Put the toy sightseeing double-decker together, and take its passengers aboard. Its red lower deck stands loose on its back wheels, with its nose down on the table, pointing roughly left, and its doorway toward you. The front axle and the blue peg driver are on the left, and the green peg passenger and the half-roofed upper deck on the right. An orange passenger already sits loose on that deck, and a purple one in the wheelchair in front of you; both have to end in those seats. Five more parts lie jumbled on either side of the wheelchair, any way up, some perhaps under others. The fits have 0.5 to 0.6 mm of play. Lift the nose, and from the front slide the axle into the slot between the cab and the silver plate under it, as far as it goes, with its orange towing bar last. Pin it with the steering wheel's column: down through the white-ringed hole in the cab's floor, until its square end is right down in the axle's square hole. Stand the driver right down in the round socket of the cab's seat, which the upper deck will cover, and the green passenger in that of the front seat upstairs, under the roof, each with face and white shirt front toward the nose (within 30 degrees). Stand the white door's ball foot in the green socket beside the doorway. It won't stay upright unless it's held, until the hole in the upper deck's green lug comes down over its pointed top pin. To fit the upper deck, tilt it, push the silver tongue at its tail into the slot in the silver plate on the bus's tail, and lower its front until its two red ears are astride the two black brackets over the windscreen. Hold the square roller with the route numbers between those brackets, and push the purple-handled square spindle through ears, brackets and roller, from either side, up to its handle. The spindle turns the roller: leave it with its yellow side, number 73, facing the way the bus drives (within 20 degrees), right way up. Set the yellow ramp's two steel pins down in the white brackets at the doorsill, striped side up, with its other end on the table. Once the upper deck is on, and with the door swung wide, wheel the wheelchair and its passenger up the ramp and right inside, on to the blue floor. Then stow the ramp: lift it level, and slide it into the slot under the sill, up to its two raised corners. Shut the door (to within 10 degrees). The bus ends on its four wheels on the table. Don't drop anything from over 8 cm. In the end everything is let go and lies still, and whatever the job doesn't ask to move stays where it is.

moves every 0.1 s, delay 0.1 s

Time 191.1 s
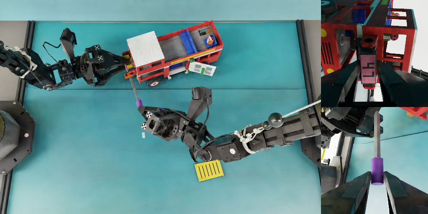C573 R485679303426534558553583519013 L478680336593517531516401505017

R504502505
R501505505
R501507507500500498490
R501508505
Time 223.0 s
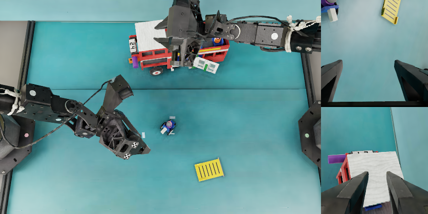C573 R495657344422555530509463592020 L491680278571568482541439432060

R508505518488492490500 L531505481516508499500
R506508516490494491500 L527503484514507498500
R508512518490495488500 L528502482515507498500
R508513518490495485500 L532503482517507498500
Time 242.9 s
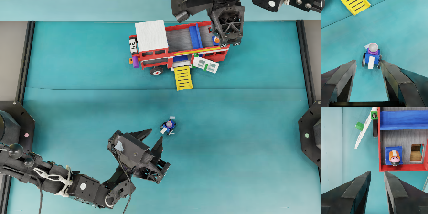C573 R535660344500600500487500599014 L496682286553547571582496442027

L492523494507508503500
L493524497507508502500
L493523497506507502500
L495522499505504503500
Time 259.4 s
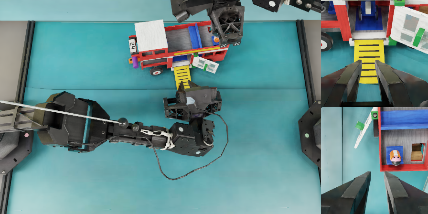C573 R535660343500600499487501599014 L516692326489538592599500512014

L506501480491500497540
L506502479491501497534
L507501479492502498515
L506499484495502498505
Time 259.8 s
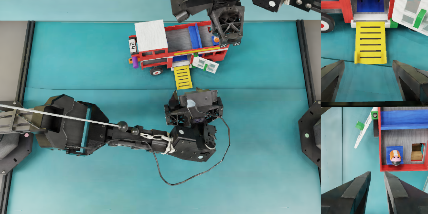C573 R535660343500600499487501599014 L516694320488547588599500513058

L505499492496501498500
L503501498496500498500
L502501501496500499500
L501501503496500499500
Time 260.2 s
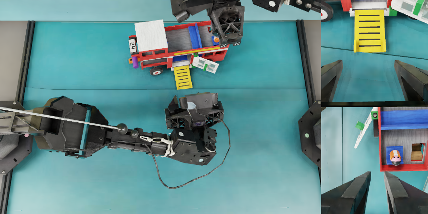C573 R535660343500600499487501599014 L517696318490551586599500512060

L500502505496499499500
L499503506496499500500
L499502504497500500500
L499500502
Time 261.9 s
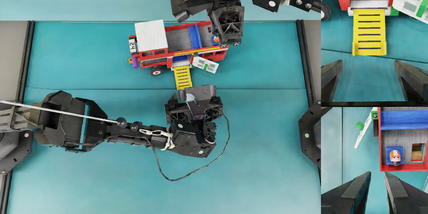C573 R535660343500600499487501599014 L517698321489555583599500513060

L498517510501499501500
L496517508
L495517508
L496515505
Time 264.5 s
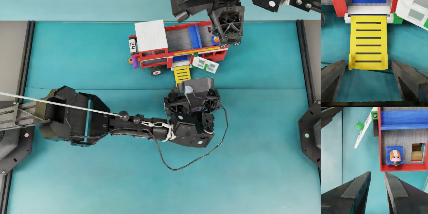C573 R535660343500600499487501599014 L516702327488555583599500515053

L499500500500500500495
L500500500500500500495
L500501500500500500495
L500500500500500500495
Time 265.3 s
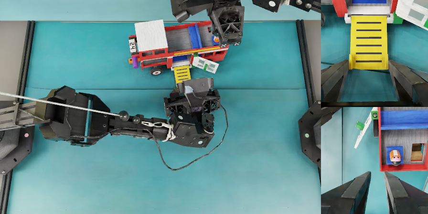C573 R535660343500600499487501599014 L516702327487555583599500515046

hold
hold
hold
L502491499493501498500
L504482498487501496500
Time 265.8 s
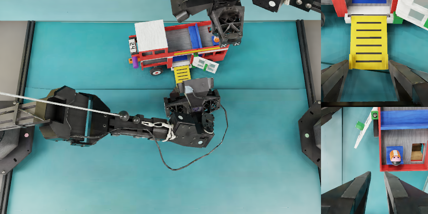C573 R535660343500600499487501599014 L516702327488555582599500515046

L503480499481501495500
L503480500480501494500
L502483503484500495500
L502485505488500495500
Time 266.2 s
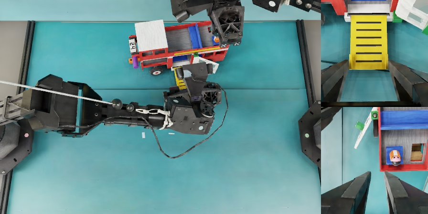C573 R535660343500600499487501599014 L516699326490571570599500514046

L501490505493500497500
L499494507497500498500
L498499507
L498499508499499500500
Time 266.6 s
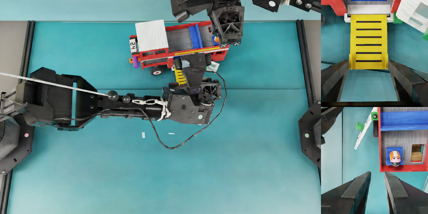C573 R535660343500600499487501599014 L516699327491576564599500514046

L498499509
L498500509
L499499506
L500499505
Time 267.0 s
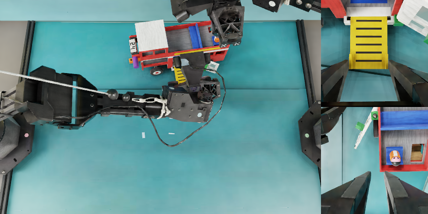C573 R535660343500600499487501599014 L516699328491577564599500514046

L499499503
L499499503
L500499503
L500499503
L499499503
L499499504
L500498502
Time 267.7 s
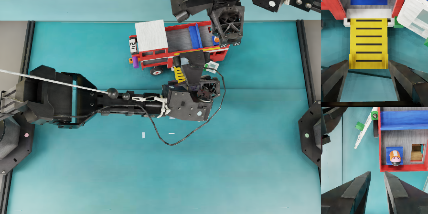C573 R535660343500600499487501599014 L516700329491577563599500514046

hold
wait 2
R506493496499500499500
R512485493
R521473486
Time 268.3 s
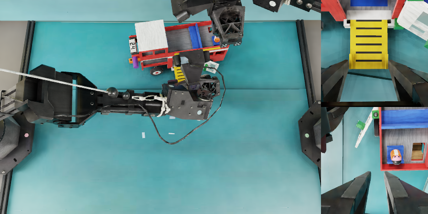C573 R536659343501600499487501599014 L516700329491577563599500514046

R527466481
R532462478
R533461477
R530466479
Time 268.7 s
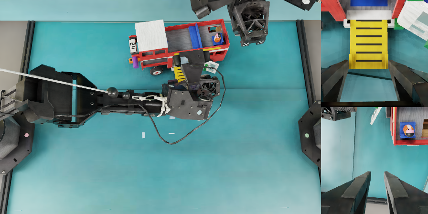C573 R544646337500600499487501599014 L516700329491577563599500514046

R527471482
R520480487
R515486490
R509494494
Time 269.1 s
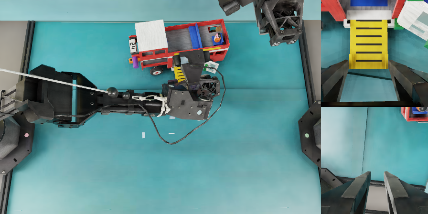C573 R553636330500600499487501599014 L516700329491577563599500514046

R504499498
R502502500
R501502500
R500503500
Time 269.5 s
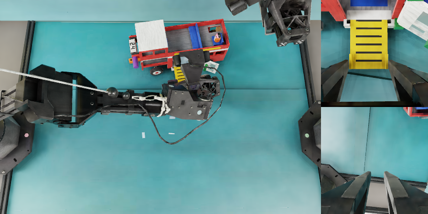C573 R554634329500600499487501599014 L516700329491577563599500514046

R501503501
R500502501
R500502501
R500502501
R500502501
R500502500
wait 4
L499499506
L499498512
L498499516
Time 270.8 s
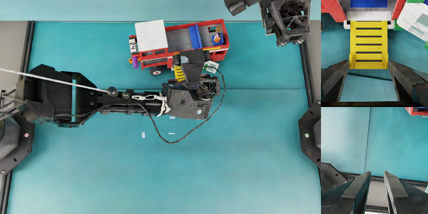C573 R554634330501600499487501599014 L516699330491577563599500514046

L498500516
L499500510
L499501509
L499501507
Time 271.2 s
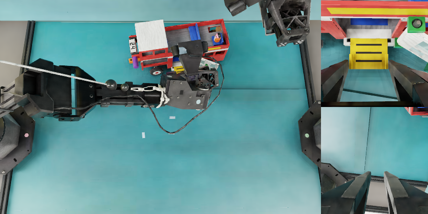C573 R554635330501600499487501599014 L515699335490577563599500515046

L499500509
L499501506
L500501506
L499502506
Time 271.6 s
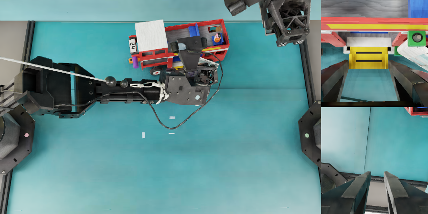C573 R554635330501600499487501599014 L514699338490577563599500515046

L499501508
L499502507
L499501505
L500501502
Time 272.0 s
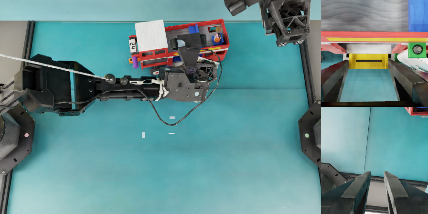C573 R554635330501600499487501599014 L514699340490577563599500515046

L500502501
hold
L500502501
hold
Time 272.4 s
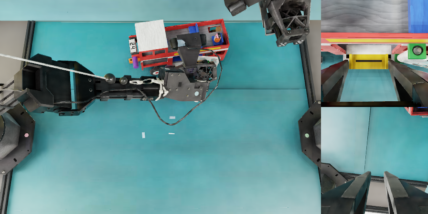C573 R554635330501600499487501599014 L514699340491577563599500515046

L500501501501500500514
L499501501501500500506
hold
hold
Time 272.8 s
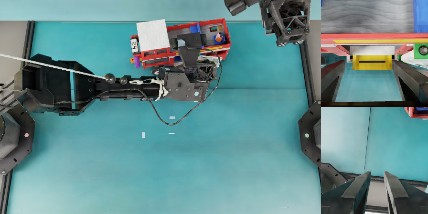C573 R554635330501600499487501599014 L514699340491577564599500514054

hold
hold
hold
hold
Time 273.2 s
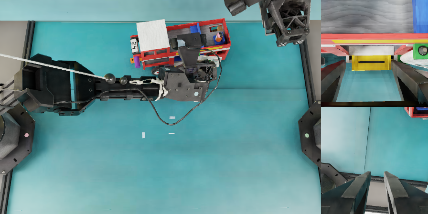C573 R554635330501600499487501599014 L514699340491577564599500514053

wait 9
R498508500505503502500 L505495486
R496516499510505504500 L509490473499500498500
R496513498508504503500 L509490475
R495516499511504505500 L504485469499502498500
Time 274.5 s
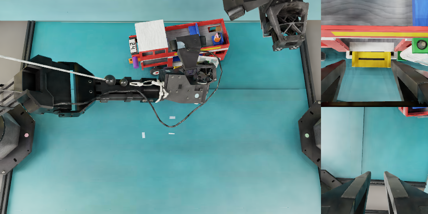C573 R554638330498600505491495599014 L514699338489577563599501516053

R496520503515506508500 L497479469500501499500
R495523503516505509516 L485477469
R495522504514504509516 L477480469
R495521504512503509509 L473482471
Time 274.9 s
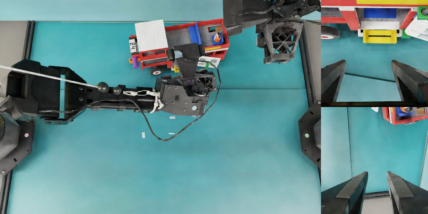C573 R552644331490597522499478598024 L511692329490577563599500516053

R495521504511502509500 L470485475
R495521503511502510500 L467488476
R494522503510502510500 L465490478
R495515502507501507500 L477494484
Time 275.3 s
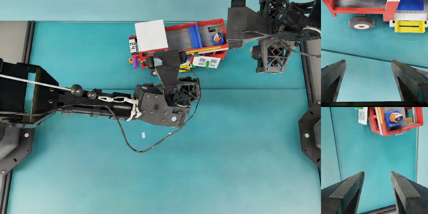C573 R551651332480592535506466594029 L499686322490577563599499516053

R495520502507500509500 L476495484
R494527503509501513500 L471496483
R494523503507500512500 L476496485
R494527504505499513500 L481498489
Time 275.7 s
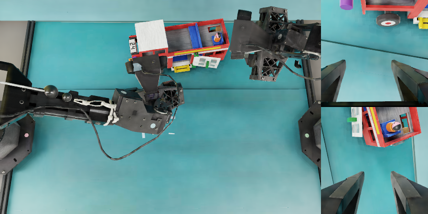C573 R550659334470585544513458590029 L489683318491577563599499516053

R495533507504501516500 L481499494500502502500
R497528506502502512500 L486500495
R497529505499501513500 L493502496
R495533504496500516500 L498504496
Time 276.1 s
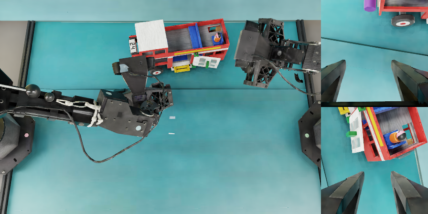C573 R547668335456576547521457588029 L484682317491577563599499515053

R497525504496500512500 L500504496
R497523502494500512500 L500504496
R496524500492501514500 L500504496
R498520501492501512500 L500504496
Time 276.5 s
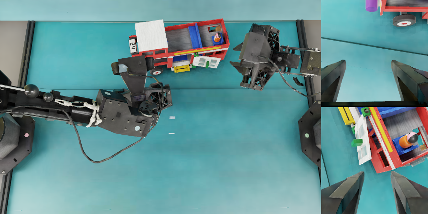C573 R546676336444570544527466590029 L483682316491577563599499515053

R499517501491502512500 L500504497
R499517500491501511500 L500504499
R499517500492501510500 L499504500
R499515499491501510500 L499504500
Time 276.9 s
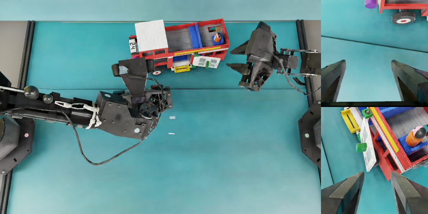C573 R544681337434564539533479592029 L483682316491577563599499514053

R499514498489502511500 L499502500
R500513499489502511500
R499511501491501509500
R498509502492500508500
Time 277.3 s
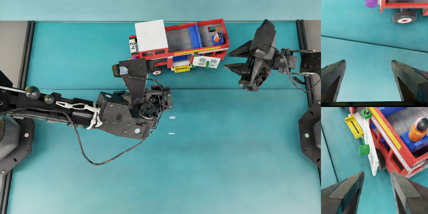C573 R543684337426559534537493593029 L483682316491577563599500514053

R498507501495500505500
R499504500497500502500
R499503499
R500502499
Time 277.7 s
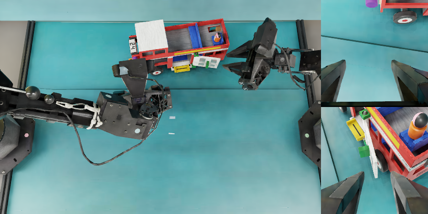C573 R543685338423556531537499593029 L483682316491577563599500514053

R500502500
R500503499
R499501500
hold
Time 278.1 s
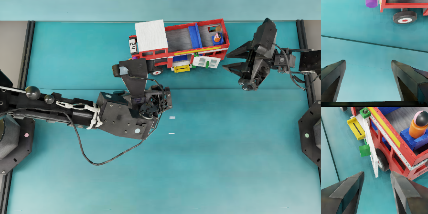C573 R543686338423557530537500593029 L483682316491577563599500514053

hold
hold
hold
L494495494
L488489489
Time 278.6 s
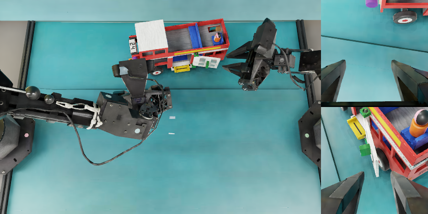C573 R543686337424557530537500593029 L483683316491577564599500514053

L479477480
L474468473
L470464469
L467464468
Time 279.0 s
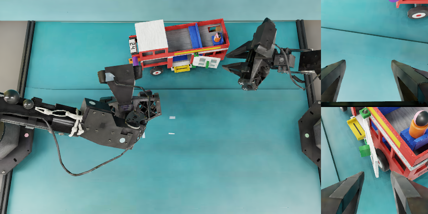C573 R543686338423557530537500593029 L475676309490576564599501514053

L469468472500499500500
L473472475
L479479482
L484483486
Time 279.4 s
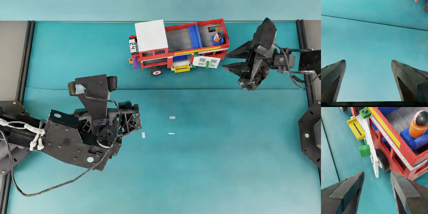C573 R543686338423557530537500593029 L465666299490576564599501514053

L491490492
L496495496
L499498499
hold
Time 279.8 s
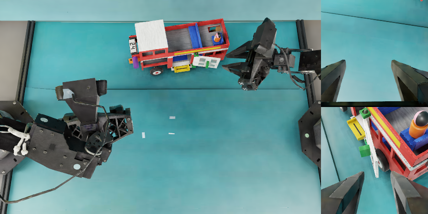C573 R543686338423557530537500593029 L462663297490576564599501514053

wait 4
R493500498500499501500
R485499497501498502500
R482501497
R481503496
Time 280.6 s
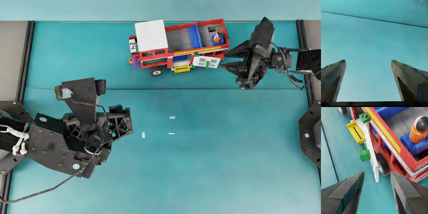C573 R540686338423556531537501593029 L462662297490576564599501515053

R484504495500500500500
R485503493
R490503485500504500500
R494501478500507500500
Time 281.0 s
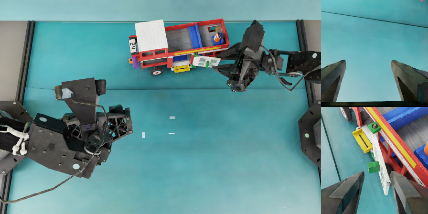C573 R535686337423555532538500593029 L462662297490576564599501515053

R495502475498509500500
R494501477498509500500
R491502482498510500500
R488502484498510500500
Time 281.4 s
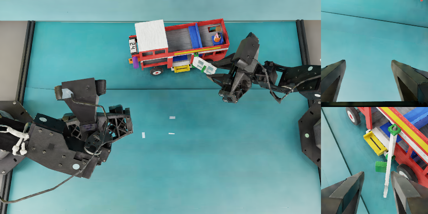C573 R531686330426555539547500588029 L462662297490576564599501515053

R484502485498511500500
R482501486499511501500
R479501487499513501500
R477500490499514501500
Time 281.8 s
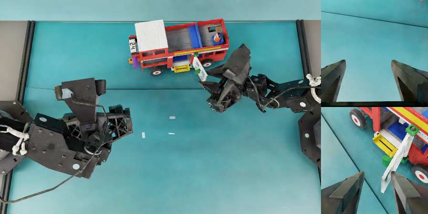C573 R526687326432555548558500582029 L462662297490576564599501515053

R473500493498515500500
R470500497498516500500
R469500503499517501500
R469499507499517501500
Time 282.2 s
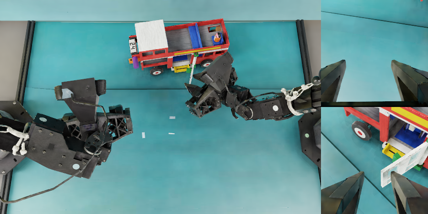C573 R516687325442556559572501569029 L462662297490576564599501515053

R475499515499516501500
R481499518499515501500
R487498517500511500500
R489497515501509500500
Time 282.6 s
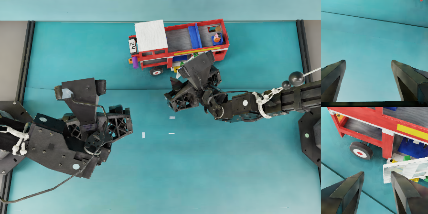C573 R508688330454556569584502554029 L462662297490576564599501515053

R491497514501508500500
R494497509500505500500
R495496508500504501500
R496497508501503500500
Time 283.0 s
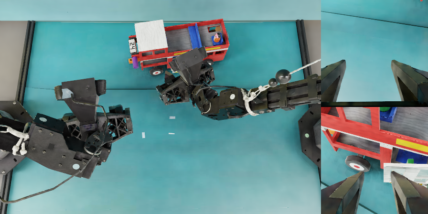C573 R506688334461557572589502546029 L462662297490576564599501515053

R496496509501503500500
R498497508501503500500
R499498509501504500500
R500499509501504500500
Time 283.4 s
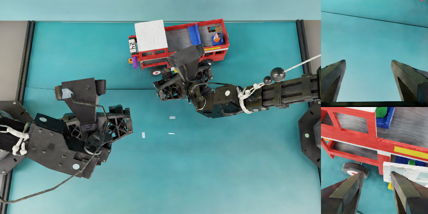C573 R505688336464557574591502542029 L462662297490576564599501515053

R500498507
R499497504
R499495502
R499495501
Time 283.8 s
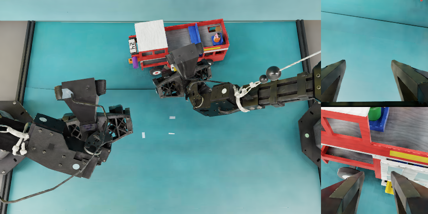C573 R505689338467557575592502539029 L462662297490576564599501515053

R499496501
R499496501
R499496501
R499496501
R499496501
R500497501
R500497501
R499497500
R499497500
R499497500
R500498500
hold
